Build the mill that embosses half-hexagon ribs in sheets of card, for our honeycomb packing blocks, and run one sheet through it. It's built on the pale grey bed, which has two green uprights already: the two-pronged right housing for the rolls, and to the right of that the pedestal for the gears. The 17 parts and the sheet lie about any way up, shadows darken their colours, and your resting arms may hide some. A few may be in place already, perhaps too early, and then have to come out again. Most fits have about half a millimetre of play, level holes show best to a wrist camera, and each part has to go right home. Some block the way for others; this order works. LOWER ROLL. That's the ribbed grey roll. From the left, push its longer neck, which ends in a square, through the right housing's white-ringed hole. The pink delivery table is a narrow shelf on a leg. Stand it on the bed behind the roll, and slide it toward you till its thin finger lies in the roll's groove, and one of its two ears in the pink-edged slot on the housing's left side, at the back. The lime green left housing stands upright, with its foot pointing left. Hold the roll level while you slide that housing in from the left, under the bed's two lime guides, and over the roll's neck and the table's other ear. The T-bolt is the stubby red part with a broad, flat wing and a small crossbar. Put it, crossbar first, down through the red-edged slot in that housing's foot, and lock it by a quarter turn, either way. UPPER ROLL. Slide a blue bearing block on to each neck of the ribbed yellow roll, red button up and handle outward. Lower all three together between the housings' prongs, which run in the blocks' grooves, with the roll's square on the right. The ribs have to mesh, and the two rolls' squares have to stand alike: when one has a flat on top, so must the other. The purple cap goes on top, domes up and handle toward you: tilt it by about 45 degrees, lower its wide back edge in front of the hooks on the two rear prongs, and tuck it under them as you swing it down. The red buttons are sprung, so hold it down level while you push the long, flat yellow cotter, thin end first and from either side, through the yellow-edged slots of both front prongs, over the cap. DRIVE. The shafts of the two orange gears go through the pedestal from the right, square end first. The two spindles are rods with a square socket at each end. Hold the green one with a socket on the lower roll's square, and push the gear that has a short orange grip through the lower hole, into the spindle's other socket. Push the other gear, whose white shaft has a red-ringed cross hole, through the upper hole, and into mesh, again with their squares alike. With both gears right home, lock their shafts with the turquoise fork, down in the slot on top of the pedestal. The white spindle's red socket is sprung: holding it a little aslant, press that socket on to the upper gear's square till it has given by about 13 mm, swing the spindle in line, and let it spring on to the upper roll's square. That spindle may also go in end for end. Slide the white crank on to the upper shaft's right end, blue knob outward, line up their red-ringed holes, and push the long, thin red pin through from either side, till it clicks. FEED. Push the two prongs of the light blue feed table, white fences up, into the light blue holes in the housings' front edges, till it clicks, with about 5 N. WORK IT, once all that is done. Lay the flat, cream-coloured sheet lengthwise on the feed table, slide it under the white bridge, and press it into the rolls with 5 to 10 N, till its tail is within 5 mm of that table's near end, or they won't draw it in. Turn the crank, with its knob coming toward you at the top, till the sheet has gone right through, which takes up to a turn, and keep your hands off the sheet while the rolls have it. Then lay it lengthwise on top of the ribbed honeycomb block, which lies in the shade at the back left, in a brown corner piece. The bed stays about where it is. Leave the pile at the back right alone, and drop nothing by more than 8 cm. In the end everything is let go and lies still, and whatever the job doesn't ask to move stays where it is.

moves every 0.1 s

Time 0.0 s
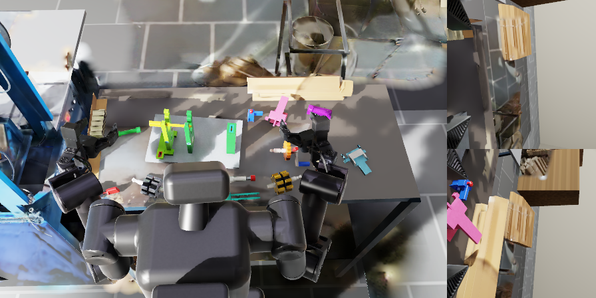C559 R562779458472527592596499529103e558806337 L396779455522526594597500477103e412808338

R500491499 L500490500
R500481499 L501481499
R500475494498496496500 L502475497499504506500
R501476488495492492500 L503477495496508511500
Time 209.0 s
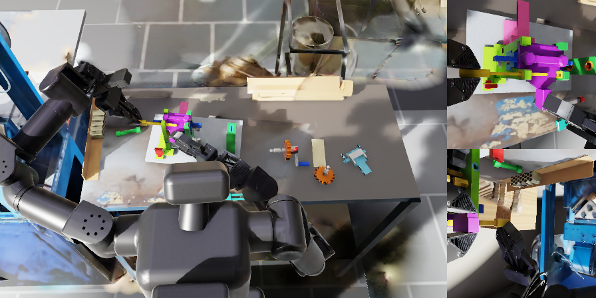C559 R456777433418498557500400497026e565804338 L428775447550586495491499400012e362732373

L508499500
L509499500
L508499500
L507499499
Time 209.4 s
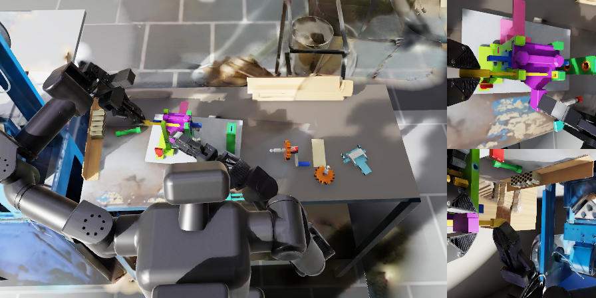C559 R456777433418498557500400497026e565804338 L430775447550586494491499400012e362732374

L508499499
L508499500
L508499500
L508499500
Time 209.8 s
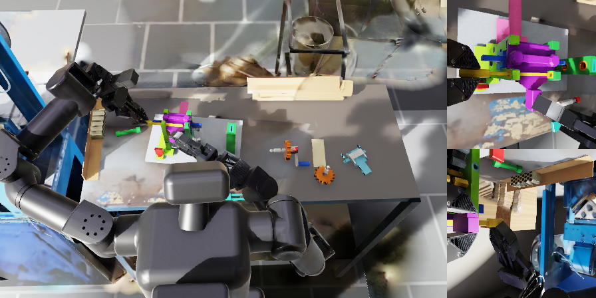C559 R456777433418498557500400497026e565804338 L433775447550586494491499400012e363731375

L507499499
L508499499
L508499500
L508499500
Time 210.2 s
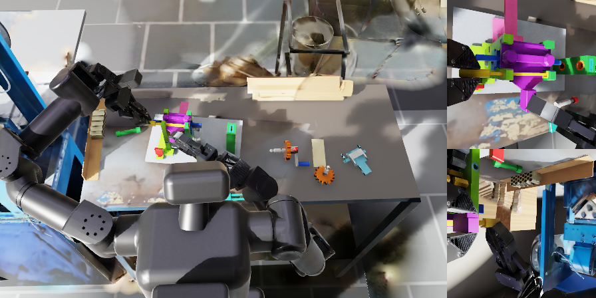C559 R456777433418498557500400497026e565804338 L436775447550586494491499400012e363731376

L508499500
L508499500
L507499500
L507499500
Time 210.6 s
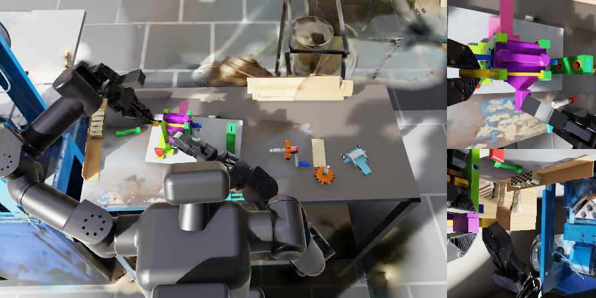C559 R456777433418498557500400497026e565804338 L438775446550586494490499400012e364731377

L508499500
L507499500
L506499500
L504499500
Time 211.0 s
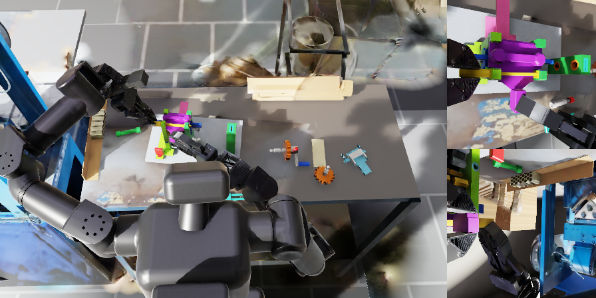C559 R456777433418498557500400497026e565804338 L440775446550586494491499400012e365731378

L502499500
L502499500
L502499500
L502499500
L502499500
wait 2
L501499500
L500499500
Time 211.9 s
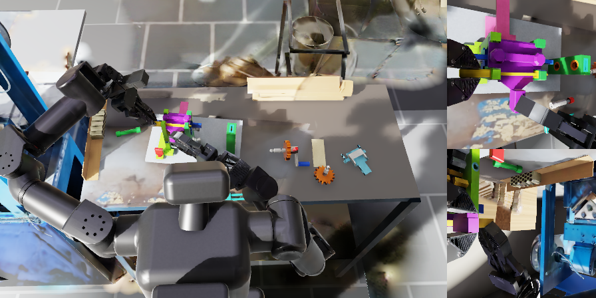C559 R456777434418498557500400497026e565804338 L440775446550587495491499400012e365731378

R500500500500500500520 L500500500500500500521
R500500500500500500520 L500500500500500500521
R500501500500500500516 L500500500500500500518
R499501499500500500506 L500500500500500500507
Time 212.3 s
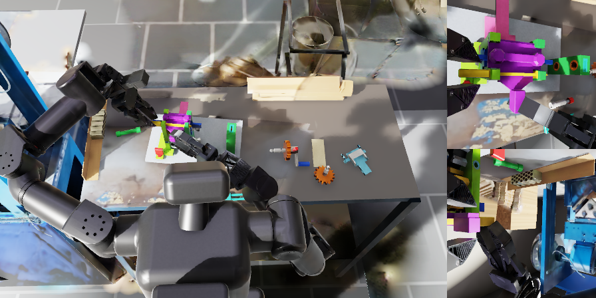C559 R456776434418498557500400496043e565804338 L440775446550586495491499400030e365731378

hold
hold
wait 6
R508501495 L496494500
R515501490 L492488501
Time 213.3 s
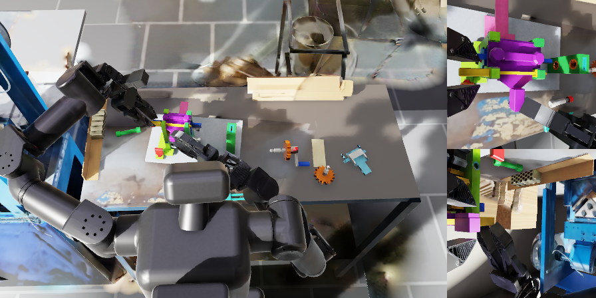C559 R458776432418497558501400496044e567803336 L440773446550586494490499400031e365731378

R525503486499500498500 L488481503
R531503483499500496500 L486478503
R532503484499500495500 L487479503
R532505487498501492500 L488482503
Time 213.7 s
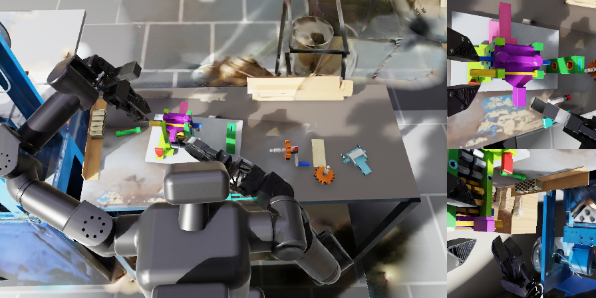C559 R469777427418503558495400498044e578797329 L436766446550586494490499400031e365728377

R535506490498502488500 L489483502
R534505492498502488500 L490485502
R534505494498502487500 L492488502
R536505495497502486500 L494491501
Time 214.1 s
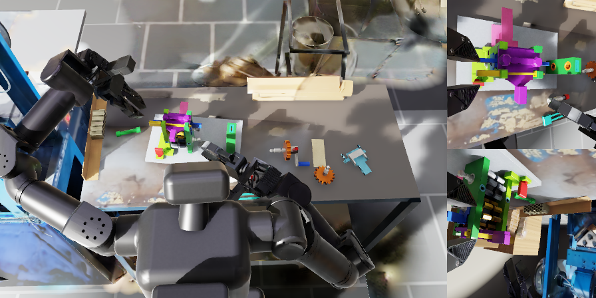C559 R483780423422519559478402503044e590787324 L433761447550586494490499400031e364726377

R534504495498501487500 L495493501
R534505496498501488500 L496496501
R536506495498502487500 L498499501
R534505496498502487500
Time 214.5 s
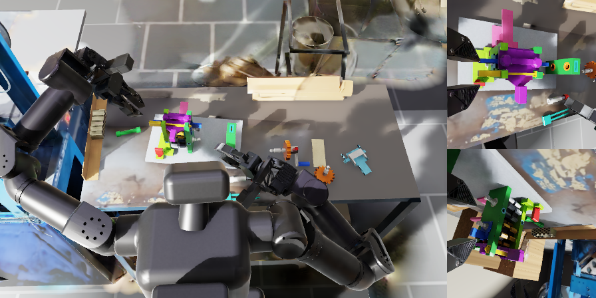C559 R497782422428534560462408507044e598777320 L432759447550586494490499400031e364726377

R533505495498501487500 Le499493497
R536505495498502486500 Le499492497
R534505496498502487500 L496499501
R534504496498502488495
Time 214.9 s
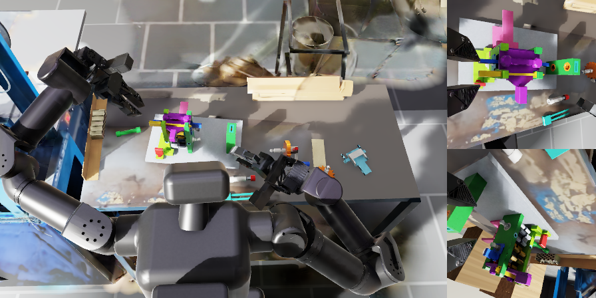C559 R510784419437549560446416511043e601771316 L432759447550587495491500400031e364724376

R536505496498502487495
R535504497498502488500
R535504497498502488500
R537504497497502487500
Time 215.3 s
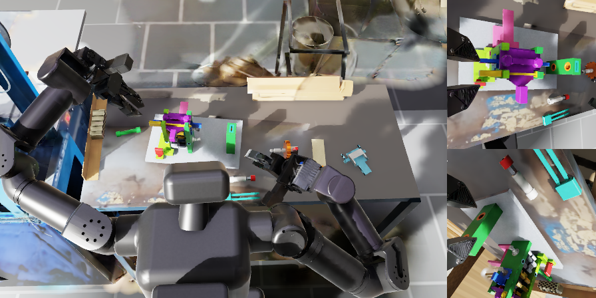C559 R524786417448562559433428516040e602767313 L431759447550586495491499400031e364724376

R535504497497502488500
R535503498498502488500 Le500493498
R536504497498502487500 Le500493498
R534504497498502488500 L499498501
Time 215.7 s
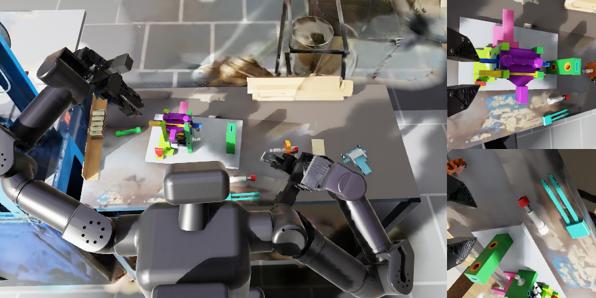C559 R539788416461572558422441521039e603764312 L431759447550586495491499400031e364723376

R534504496498501488500
R536504496497501487500
R534503497498502488500 L500502499
R534503497498502488500
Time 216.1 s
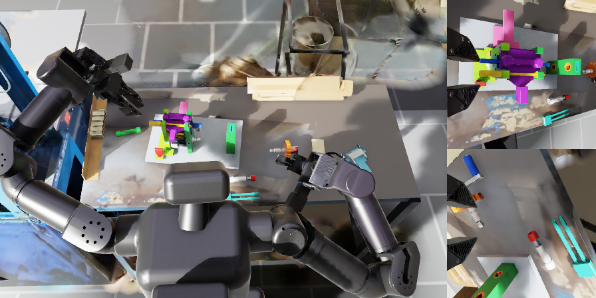C559 R552790414476580556413457524039e605761312 L431759447550586495491499400031e364722376

R536504496497502487500
R533503496497502488500
R533503496498501488500
R535504496497501487500
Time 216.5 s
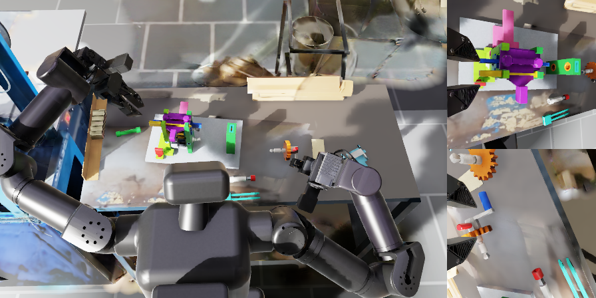C559 R567792412492585553408474528039e605759312 L431759447550586495491499400031e364722376

R534504497497502488500 Le500494498
R533504497498501488500 Le500493498
R533505496498501488500
R530504497498502490500
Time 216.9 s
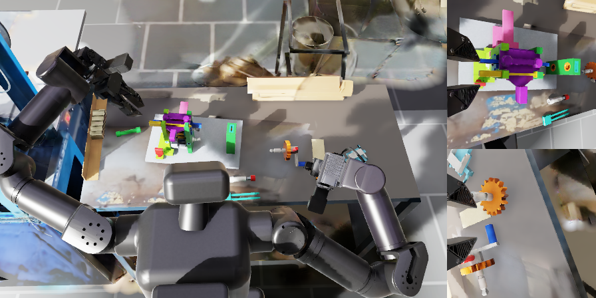C559 R580794410508586550405491531039e606757312 L432759447550586495491499400031e364721375

R519502499498501494500
R514504501499500496500
R514506501499500496500
R512507501499500497500
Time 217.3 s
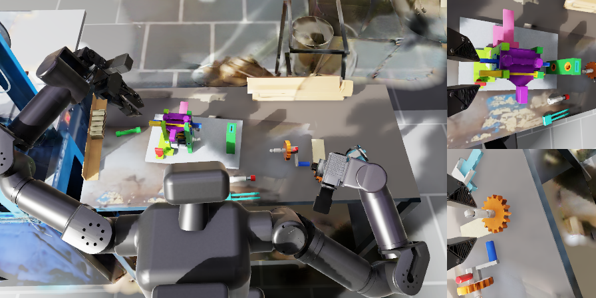C559 R587796410514587548405498532039e606757312 L431759447550586495491499400031e364721375

R510506501
R508504501499500498500
R506502501
R503503502
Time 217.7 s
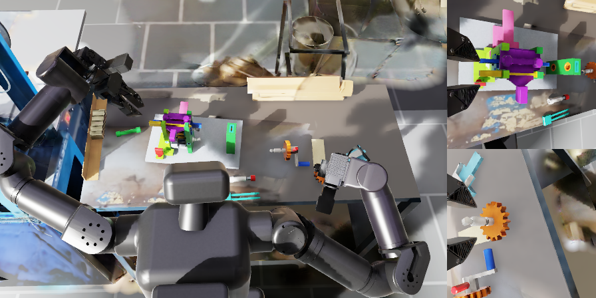C559 R589798410516587547405500532039e607757312 L431759447550586495491499400031e364721375

R502505503
R500506504
R500505504
R500502503 Le500495499
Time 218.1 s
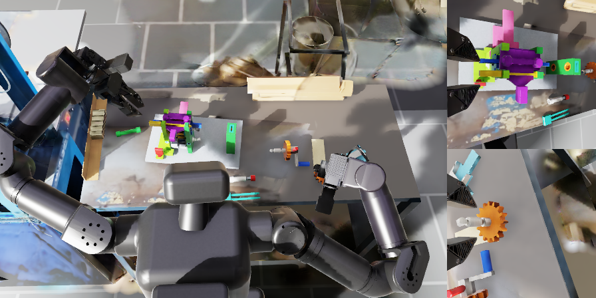C559 R590801411516587547405500532039e606757312 L432759447550586494491499400031e364720375

R500499502 Le500495499
R500498502
R500498502
R500498502
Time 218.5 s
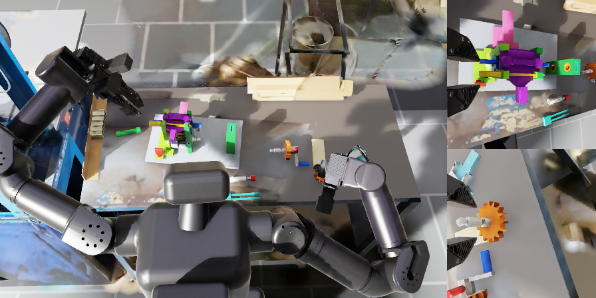C559 R590801411516587547405500532039e607757313 L431759447550586495491500400031e364719375

R500498502
hold
hold
hold
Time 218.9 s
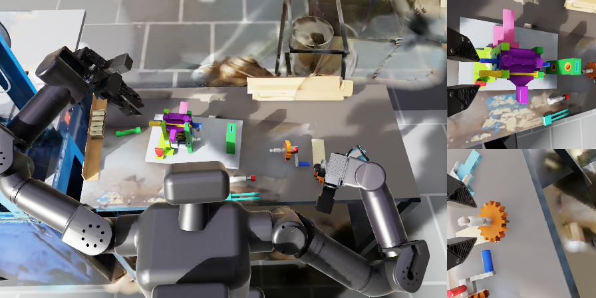C559 R590800412516587547405500532039e607757313 L431759447550586495491499400031e364719375

hold
R501503502
R502506504
R503510506
R503511507
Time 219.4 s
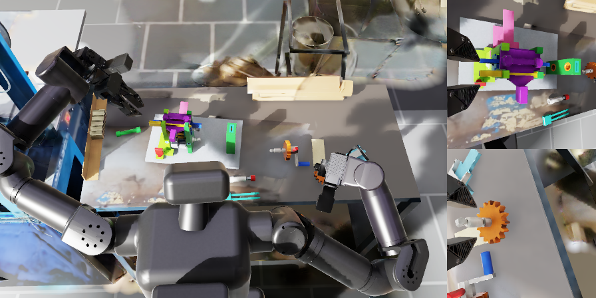C559 R591803414516587547405500532039e607757314 L431759447550586495491499400031e364719375

R502508504
R501507503
R501507504
R501507504
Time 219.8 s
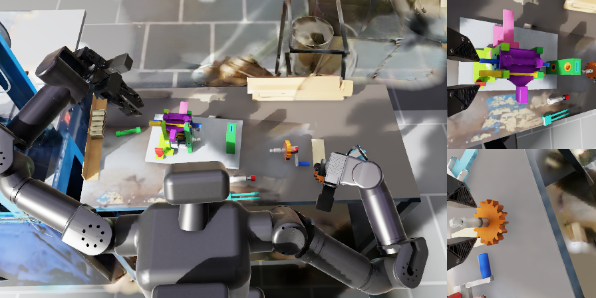C559 R592806415516587547405500532039e607758315 L431759447550586495491499400031e364719375

R501507503
R501507503
R500507503
R500505502
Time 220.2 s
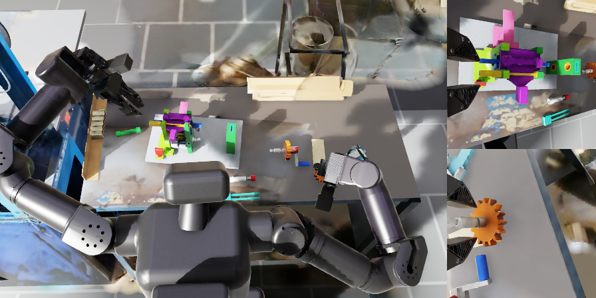C559 R592808417516587547405500532039e607758316 L431759447550586495491499400031e364719375

R500503501500500500466
R500501500500500500466
R500500500500500500475
R500500500500500500491
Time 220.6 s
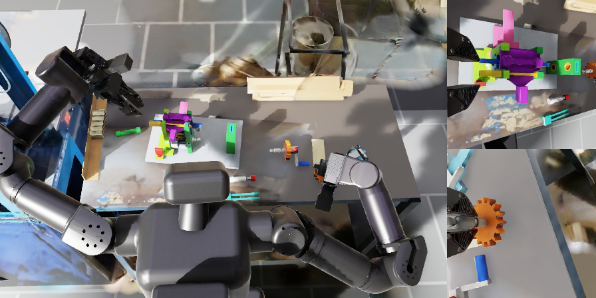C559 R592808417516587547405500532016e607758316 L431759447550586495491499400031e364719375

R500500500500500500490
R500500500500500500490
hold
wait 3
R500491500 L508498495500497498500
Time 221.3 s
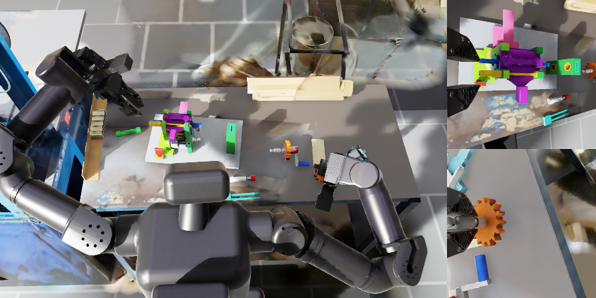C559 R592808417516587547405500532016e607758316 L432759447551586495492499400031e364719374

R499482500 L515496490500495495500
R489477501500499500490 L521494484500493493520
R477477502499497501490 L524494482500492492520
R472478502499496502490 L524494480500492492515
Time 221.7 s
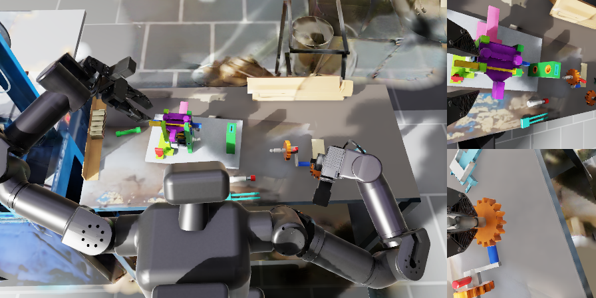C559 R585799417513588546405498530016e609754319 L442757441560580501502500400047e361720371

R471481502499496502490 L523495480500492492532
R469483503500496502490 L523495480500492492528
R467483503500495502490 L524496480499492492521
R479490501500497501490 L513498488499495496507
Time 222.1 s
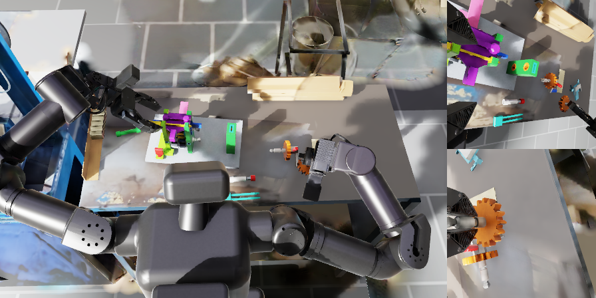C559 R574793418507588546404495526016e611750325 L452754434568573508513498401076e359722366

R479490502500497501490 L513498488500495496519
R472487502499496502490 L521496485500492493517
R466484502499495502490 L524496480499492492513e495510492
R480490501 L512499488499495496505e497508496
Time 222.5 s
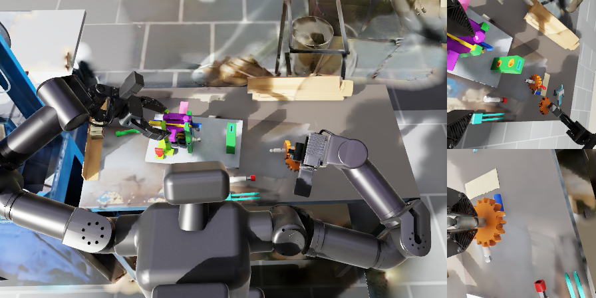C559 R563788419503589545403492521016e613745331 L460752428573567515522497403093e357723364

R480490501500497501490 L513500488499495496500
R472487502499497502490 L520499486499493493500
R466484502499495502490 L524497483500493492500
R479491501500496501490 L513500489500495496500
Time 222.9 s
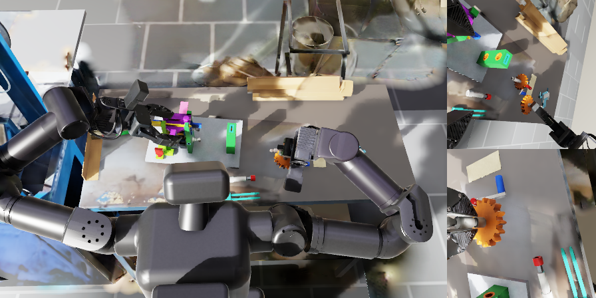C559 R553783419498590544402489517016e613738338 L468751423577560521531494405093e356725362

R480491501500497501490 L511503492500498498500
R472487502500497502490 L516503494500498498500
R466484502500495502490 L520505492499498498500
R479490501500496501490 L513504493
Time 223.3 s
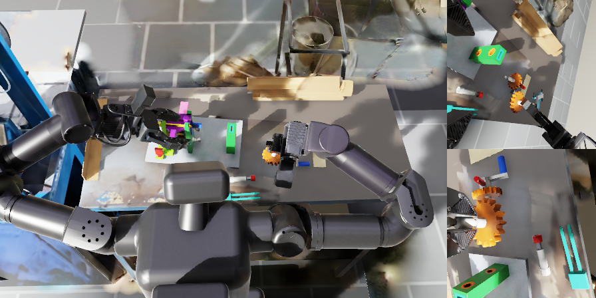C559 R543778420493590544402486513016e613731345 L474751421578557524534493406093e356725363

R480490501500497501490 L507505497
R471487501499497502490 L506506501
R466484502499495502490 L507507501
R480490502500496501490 L504505500
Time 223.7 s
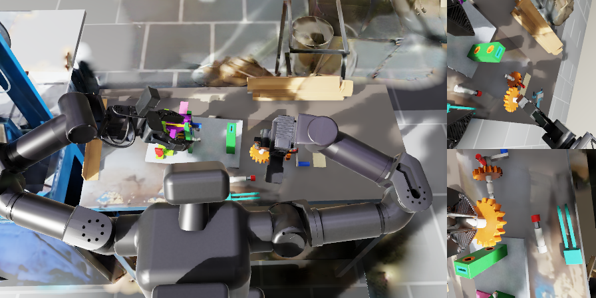C559 R532774420488590542402483509016e611721352 L476753421578557524534493406093e357725365

R481490503501497501490 L501503500
R472487502500497503490 L500502500
R467483503500496502490 L500502499
R481489503
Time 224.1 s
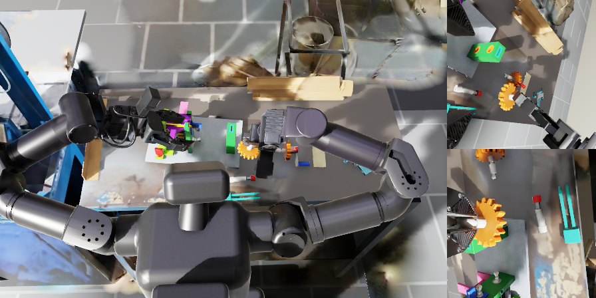C559 R522769421484590541402480505016e607713358 L477753421578558524534493406093e357726365

R480489503500497501490e491489515
R472487502499496503490e488486518
R466486502499496503490
R480492502
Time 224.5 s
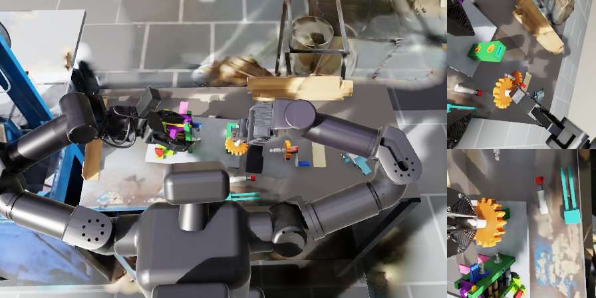C559 R511764422479590539403477501016e602707364 L477753421578558523534492406093e357726365

R480491502500497501490
R472487502499496503490
R466484502499496503490
R480491502
